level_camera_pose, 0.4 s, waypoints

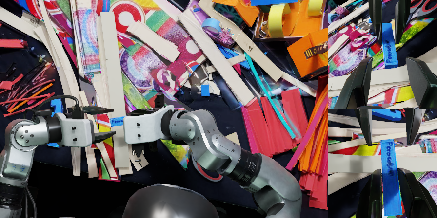R -64 854 147, -72 67 18, -4 -30 95, 17. L -110 848 141, 85 49 20, 5 31 -95, 40. Camera 953, 0 98 20, 100 0 0
R484714287428567518496470595017 L472712285585549520505531405040

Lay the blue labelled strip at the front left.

R484714287428567518496470595000 L474714286584550520504532405035
